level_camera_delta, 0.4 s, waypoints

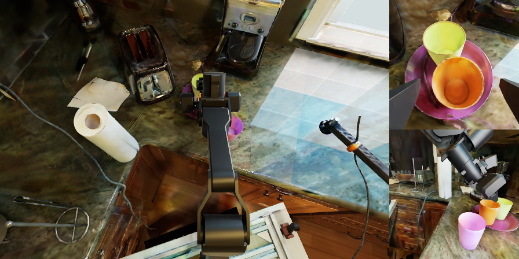R 49 630 388, 0 71 70, 100 -2 2, 85. Camera 758, 0 92 39, 100 0 0

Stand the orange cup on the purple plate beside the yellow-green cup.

R500493497500500500501
